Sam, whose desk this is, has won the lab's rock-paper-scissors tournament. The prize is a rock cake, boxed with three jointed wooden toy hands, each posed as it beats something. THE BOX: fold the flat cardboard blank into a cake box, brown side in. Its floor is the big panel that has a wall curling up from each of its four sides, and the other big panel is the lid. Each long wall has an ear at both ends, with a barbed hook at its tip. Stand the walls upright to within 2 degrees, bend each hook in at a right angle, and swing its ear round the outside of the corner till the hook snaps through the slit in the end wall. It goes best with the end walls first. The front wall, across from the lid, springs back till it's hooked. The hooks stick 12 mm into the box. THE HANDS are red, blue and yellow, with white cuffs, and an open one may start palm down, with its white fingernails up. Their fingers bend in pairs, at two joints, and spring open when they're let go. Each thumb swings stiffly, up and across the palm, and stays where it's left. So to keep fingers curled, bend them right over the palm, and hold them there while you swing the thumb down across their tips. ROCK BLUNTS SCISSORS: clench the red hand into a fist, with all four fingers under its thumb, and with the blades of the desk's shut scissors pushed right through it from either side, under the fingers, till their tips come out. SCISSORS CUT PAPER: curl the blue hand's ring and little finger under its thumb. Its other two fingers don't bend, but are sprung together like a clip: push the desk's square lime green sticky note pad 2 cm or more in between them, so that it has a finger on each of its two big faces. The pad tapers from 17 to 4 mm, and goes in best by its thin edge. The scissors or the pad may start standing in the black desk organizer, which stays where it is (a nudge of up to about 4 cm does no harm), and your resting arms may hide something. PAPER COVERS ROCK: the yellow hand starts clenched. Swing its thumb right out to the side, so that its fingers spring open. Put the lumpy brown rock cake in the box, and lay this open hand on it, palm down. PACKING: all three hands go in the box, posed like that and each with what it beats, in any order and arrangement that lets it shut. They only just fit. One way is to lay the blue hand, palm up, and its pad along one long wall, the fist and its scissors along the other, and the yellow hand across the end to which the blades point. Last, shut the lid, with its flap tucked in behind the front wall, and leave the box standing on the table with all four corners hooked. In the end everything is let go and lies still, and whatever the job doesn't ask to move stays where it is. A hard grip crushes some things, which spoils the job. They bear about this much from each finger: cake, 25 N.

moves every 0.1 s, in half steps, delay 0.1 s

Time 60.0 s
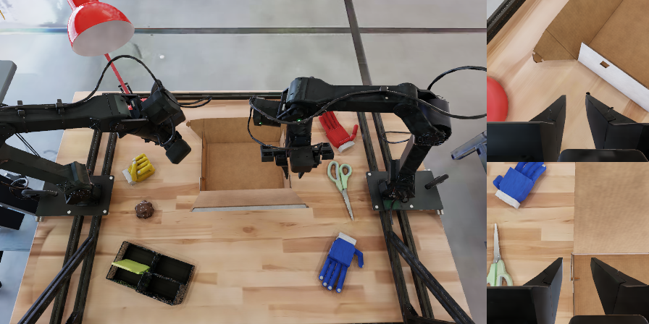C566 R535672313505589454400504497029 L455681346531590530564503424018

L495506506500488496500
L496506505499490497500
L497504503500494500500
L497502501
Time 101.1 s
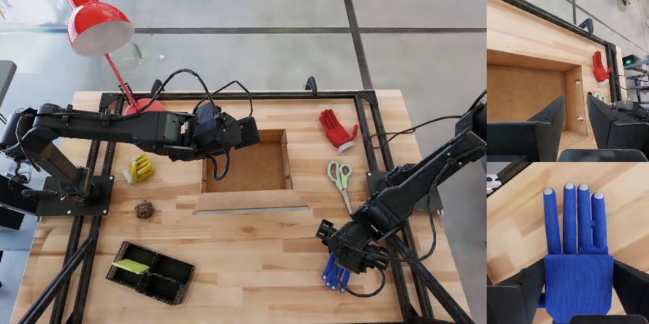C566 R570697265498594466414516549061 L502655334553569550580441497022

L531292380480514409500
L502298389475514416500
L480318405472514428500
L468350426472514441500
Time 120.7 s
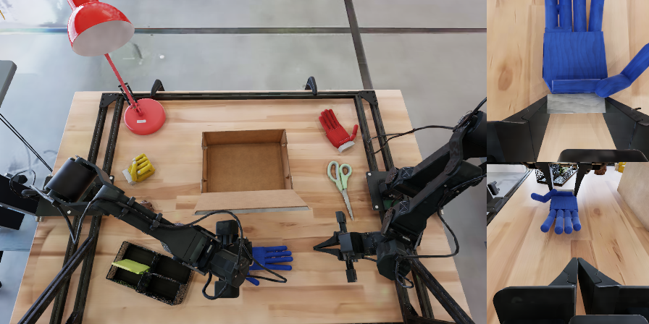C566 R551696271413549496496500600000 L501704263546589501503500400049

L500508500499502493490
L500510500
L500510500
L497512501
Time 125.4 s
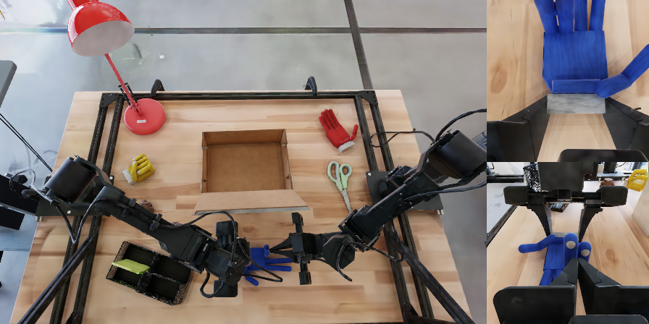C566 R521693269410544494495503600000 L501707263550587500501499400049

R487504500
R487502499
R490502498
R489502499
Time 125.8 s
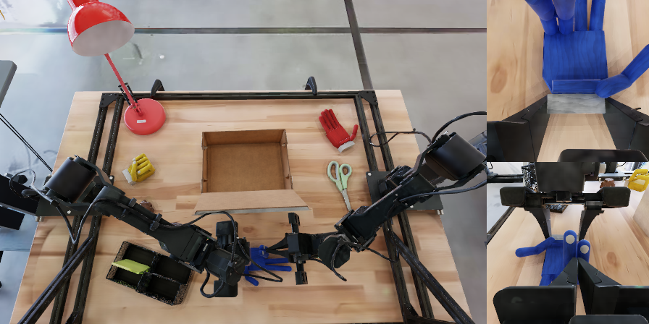C566 R518693269411544494495503600000 L501707263550587500501499400049

R489502499
R491502500
R491504500
R492502498
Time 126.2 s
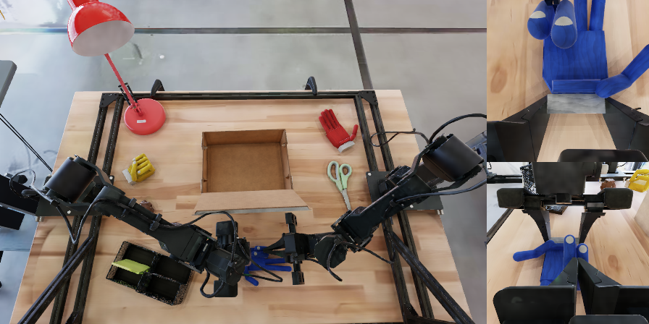C566 R516694269411544494495503600000 L501707263550587500501499400049

R494506499
R496508500
R496510500
R496510498
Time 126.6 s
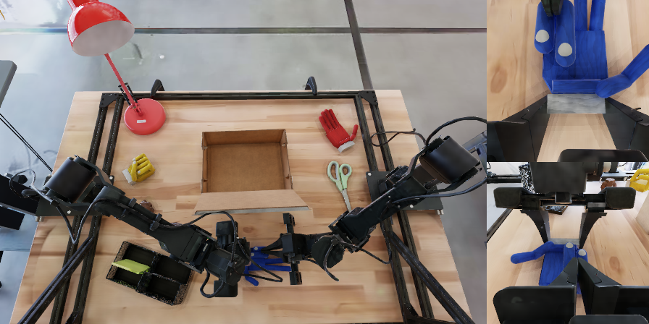C566 R515694269410544494495503600000 L501707263550587500501499400049

R496508498
R500508500
R502506501
R502506501
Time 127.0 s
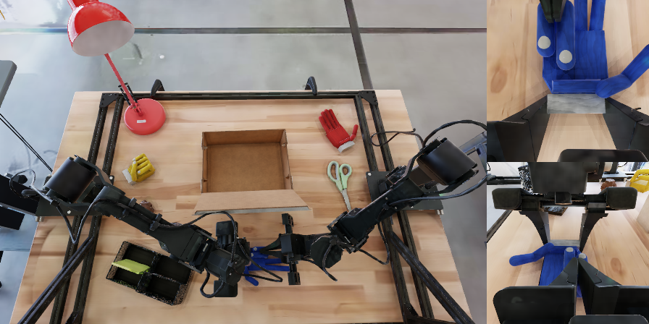C566 R514695269410543494496504600000 L501707263550587500501499400049

R502506501
R503506499
R502504501
R502504501
R502504501
R502504501
R502504501
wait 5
L497492501500500500514
L496480500500502500514
L487450500500500500513
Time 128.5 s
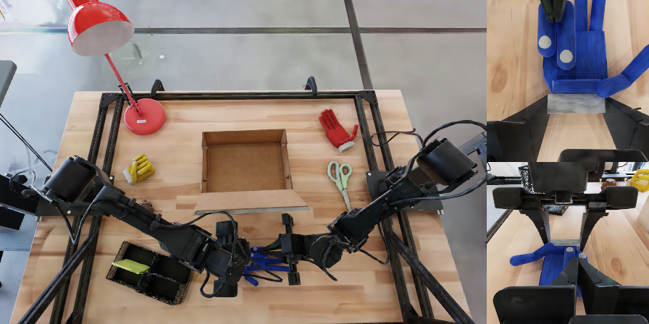C566 R514695269410543494495504600000 L500706263550587500501499400054

L479424502
L488446497500498496500
L499482493501498494500
L507502470502496481478
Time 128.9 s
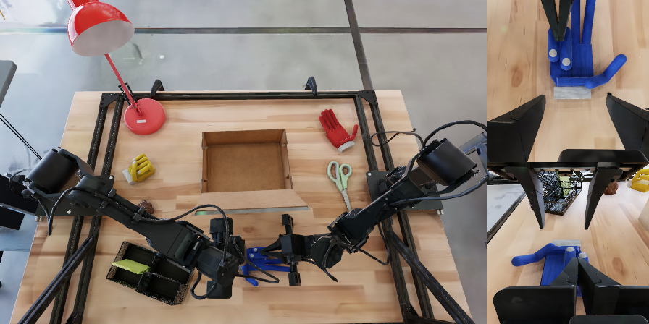C566 R514695268410543494495504600000 L498696262550586500501499400062

L514500449503494470478
L517500439503492464466
L516498441503490464478
L515500443503490464473
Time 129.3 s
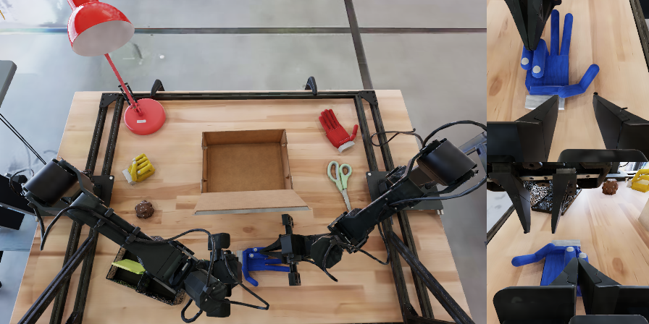C566 R514695268410543494495504600000 L500697252567574504504501400029

L518498442503490464483
L525522465502494477486
L534542487501498489500
L537550501
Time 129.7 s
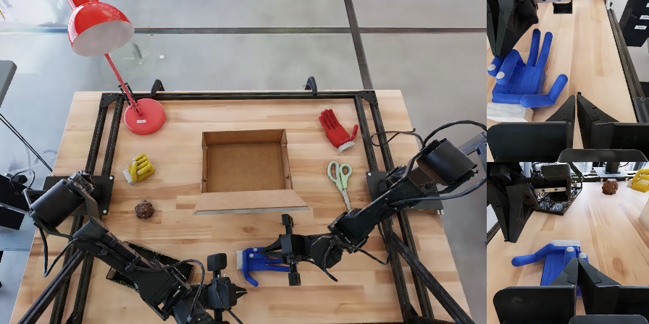C566 R514695268410543494495504600000 L505700243580559509510501400000

L533546500
L519526502
L507514510
L497516521
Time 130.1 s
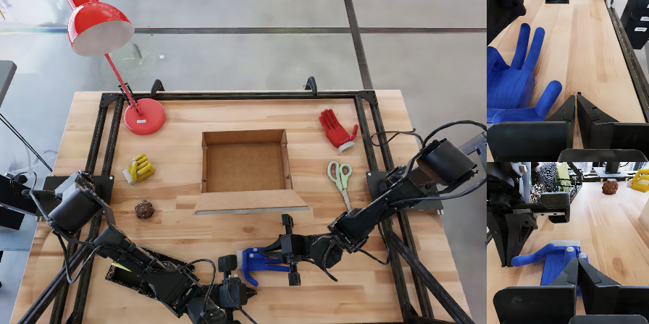C566 R514695268410543494495504600000 L510704242582558507509499400000

L496518527
L500500500500500500500
L500500500
L503494488
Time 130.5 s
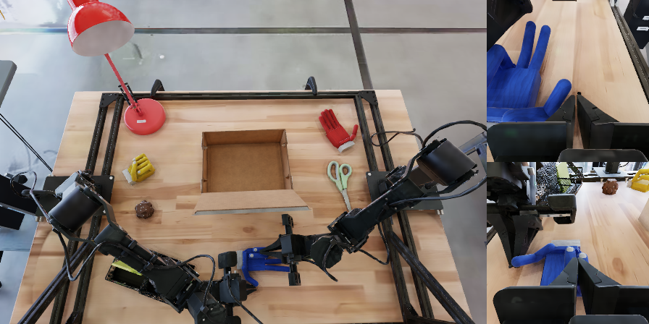C566 R514695268410543494495504600000 L510705244581558507509499400000

L502500492
L500502496
hold
hold
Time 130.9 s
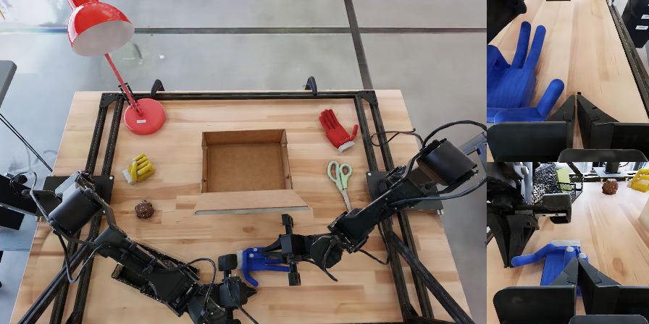C566 R514695268410543494495504600000 L510705243581558507508500400000

L501490503
L501476503
L502484501498498514500
L504496502498496528500
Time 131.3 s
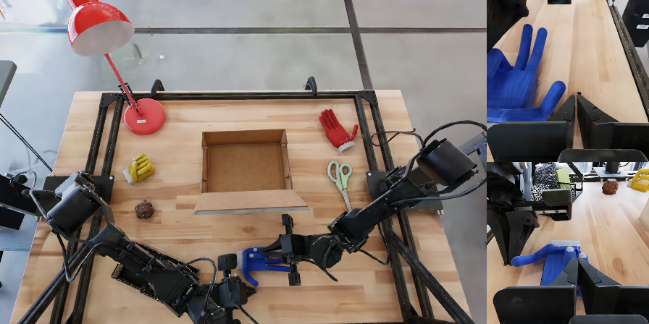C566 R514695268410543494495504600000 L510704243581559507509501400000

L503516503499494530500
L501534503499496526500
L503524508499498513500
L502514514
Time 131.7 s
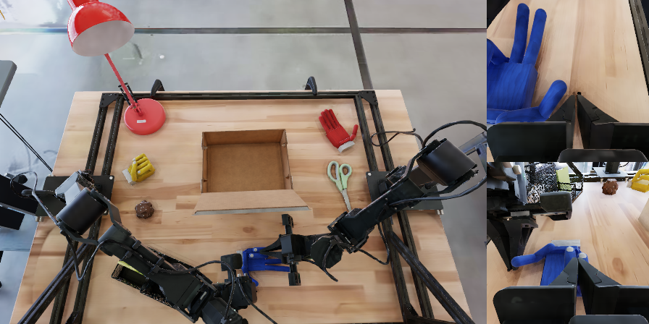C566 R514695268410543494495504600000 L510706244568573509512502401000

L503496512
L501482507
L501466512
L501458516
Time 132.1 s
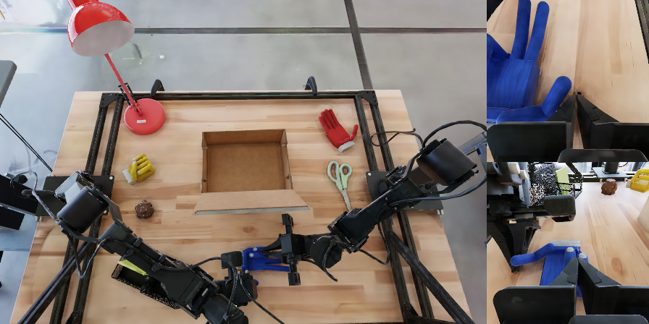C566 R514695269410543494495504600000 L510706245566574508511501401000

L502456519501492494500
L500460524502486492500
L497466530503476488500
L497470530502468486500
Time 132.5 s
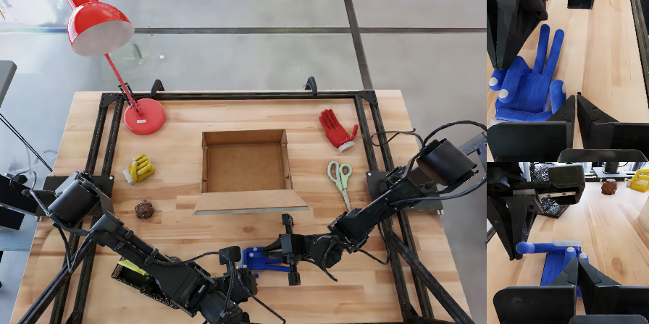C566 R514695269410543494495504600000 L510698248569571513517502401000

L498476534504466482500
L500478539506468483500
L499488541507482485500
L500494538504494486500
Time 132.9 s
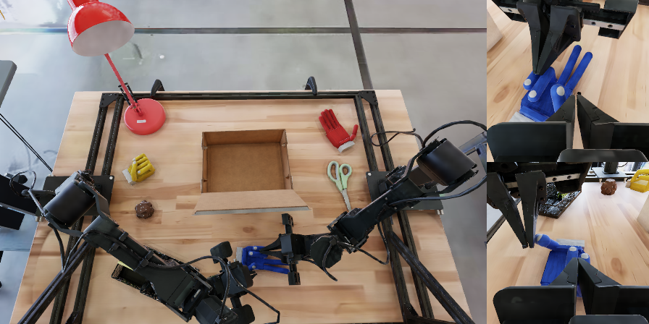C566 R514695269410543494496504600000 L510693254572562530537501407000

L501502531503500493500
L502506525
L502504514
L498504508
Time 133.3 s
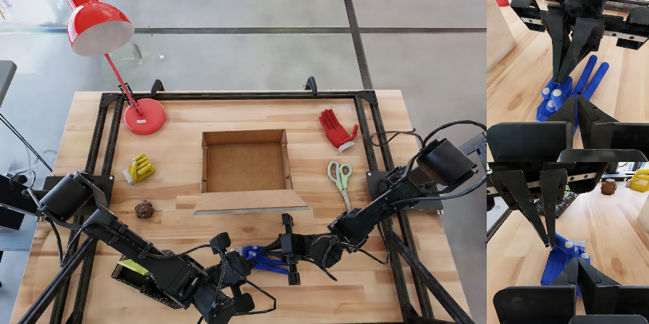C566 R514695269410543494496504600000 L510693260575558532539501408000

L498500499
L499496493
L498490481498500504500
L497482472
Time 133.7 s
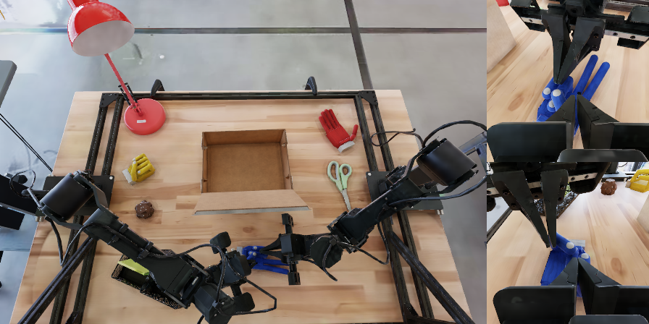C566 R514695269410543494496504600000 L510693260574559532538502408000

L499482482
L501492494
hold
hold
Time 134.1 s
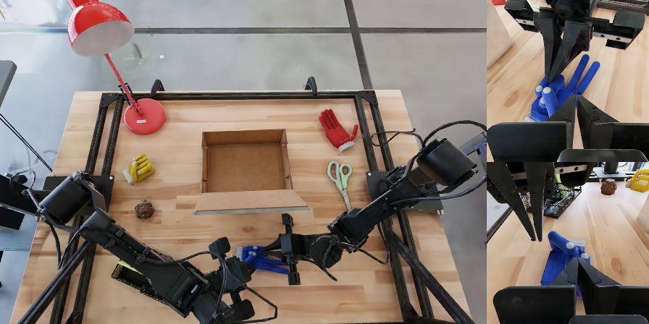C566 R514695269410543494496504600000 L510691257574560531538501408000

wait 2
R502496501 L496488500
R504492500 L489476495
R504490500 L487472494
R504490500 L486474496
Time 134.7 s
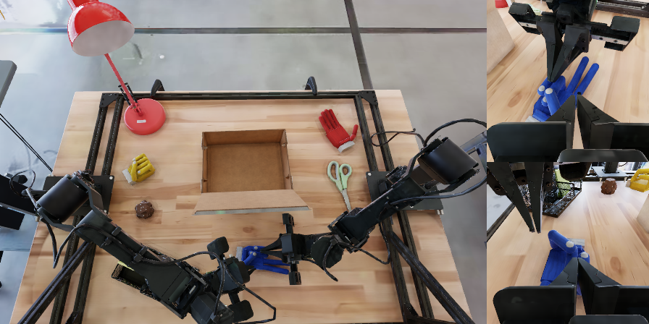C566 R515695269410544494495503600000 L509688256574560532538502408000

R503490499 L490478498
R501486498 L491490500500502504514
R503484499 L495494502500506509508
R511480501 L494498504499508511521
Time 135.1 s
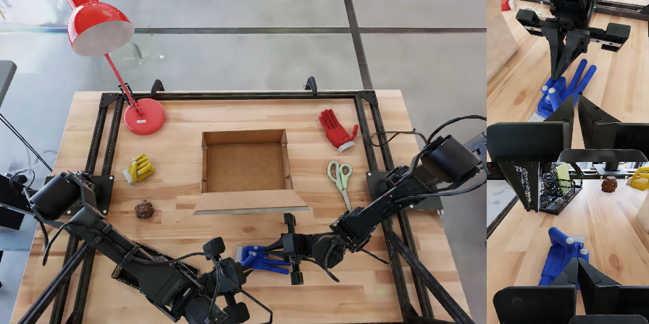C566 R516695269411545494495502600000 L507685256573561531538502407006

R518478499 L493496506500508509515
R522476499 L492498507500508509511
R524476500 L493498506500508509500
R524476500 L494498508502508510500
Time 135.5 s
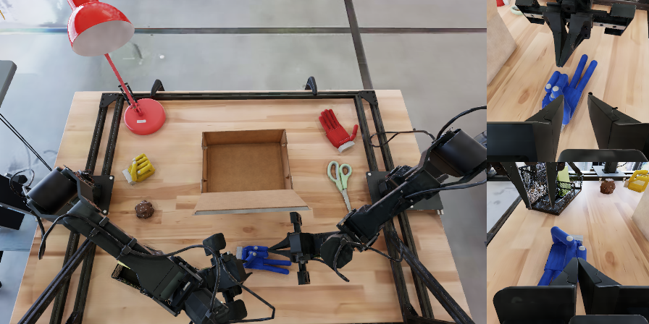C566 R520692269411545494494502600000 L505684257570566527533504406023

R522478501 L493498506500506509500
R521478498 L495502506500506509519
R522478499 L493504506500508509519
R524478500 L494504508498508508512
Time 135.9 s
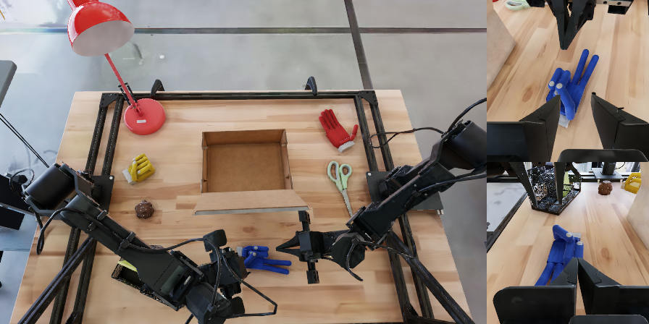C566 R525689270411545494495502600000 L504684258567570524528506404035

R524478500 L493506506498508508500
R524480500 L493506506498508508500
R524480500 L493506506500508509500
R513484500 L496504505499506506500
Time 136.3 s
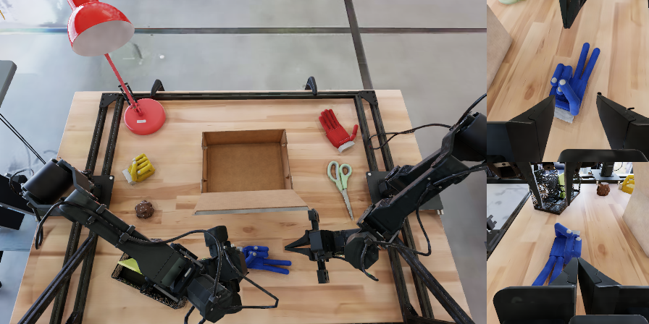C566 R531686270411545494494502600000 L503685259564574520522507403041

R503488499 L492510507498510510516
R496490498 L488518512498516514516
R496490498 L488520512498516514510
R497490497 L487520509498514514511
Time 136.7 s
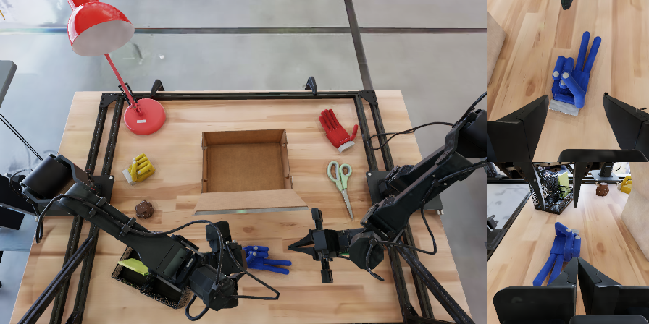C566 R532685270411545494495502600000 L501687261561578515516507401055

R498492499 L490518508498512510510
R498494499 L492520507496512509507
R498496499 L492518507498510508500
L493514506498510508500
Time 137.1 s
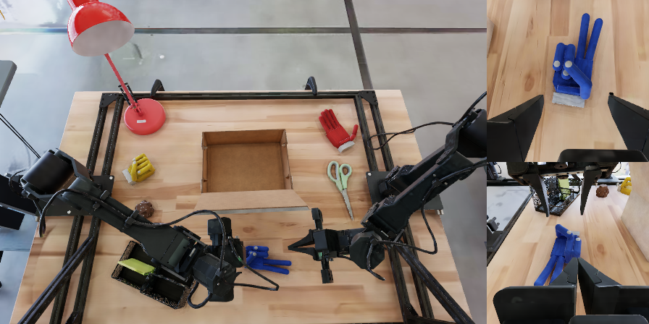C566 R532684270411544494495502600000 L499691263555583508506506400066

L496510505498506505500
L497510503498504504500
L496512505498504504500
L496512505498506504500
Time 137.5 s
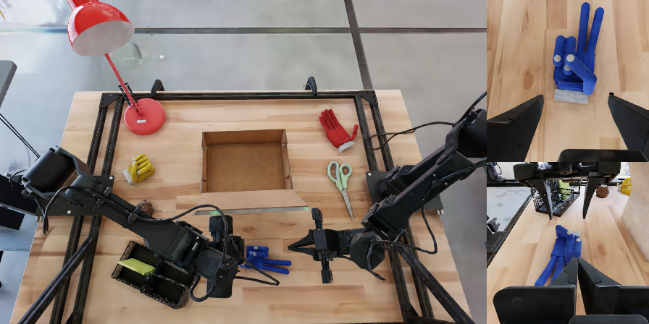C566 R532684270411544494495503600000 L498693264552585505501505400066

L495512502498506504500
L497510503
L497508501499504502500
L497510503498504504500
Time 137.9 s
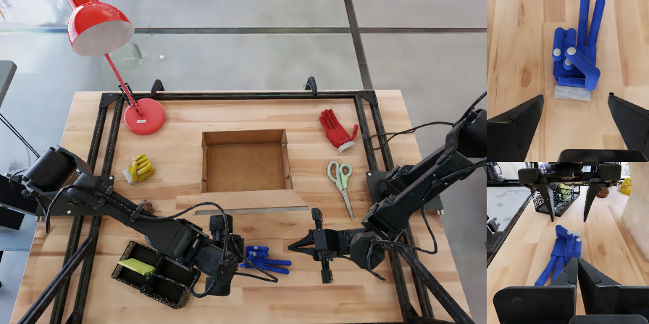C566 R532684270411544494495503600000 L497695265550586503499504400066

L497508503
L497510503498504504500
L497510503
L498510504499504502500
